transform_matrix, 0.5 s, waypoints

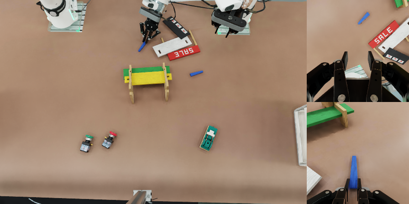R 142 -18 16, 60 -37 -71, -52 -85 1, 17. L 302 333 293, 0 0 -100, -44 -90 0, 46. Camera 891 38 1033, -34 -1 -94, -1 100 0
right matrix: 0.605 -0.523 0.600 0.142 -0.364 -0.853 -0.375 -0.018 0.708 0.008 -0.706 0.016; gripper: 0.017
left matrix: 0.897 -0.442 -0.003 0.302 -0.442 -0.897 -0.003 0.333 -0.002 0.004 -1.000 0.293; gripper: 0.046

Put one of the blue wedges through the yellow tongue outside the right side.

right matrix: 0.744 -0.304 0.596 0.156 -0.091 -0.929 -0.360 -0.019 0.662 0.213 -0.718 0.075; gripper: 0.000
left matrix: 0.897 -0.443 -0.004 0.302 -0.443 -0.897 -0.002 0.333 -0.002 0.003 -1.000 0.293
